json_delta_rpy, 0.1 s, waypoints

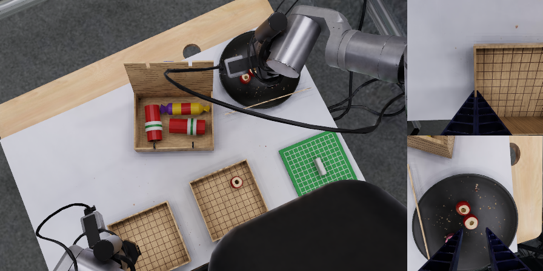R 437 -239 62, 20 14 -97, 97 -17 18, 39. L 163 251 46, 8 0 -100, -5 -100 0, 3. Camera 171 29 1129, 15 -7 -99, -43 -90 0

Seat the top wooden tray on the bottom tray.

{"right": {"position": {"x": 0.4, "y": 0.5, "z": 0.2}, "rotation": {"roll": -0.1, "pitch": 0.2, "yaw": -0.5}, "grip": 0.39}, "left": {"position": {"x": 2.2, "y": -26.5, "z": 50.5}, "rotation": {"roll": -0.7, "pitch": -0.3, "yaw": -0.2}, "grip": 0.00}}
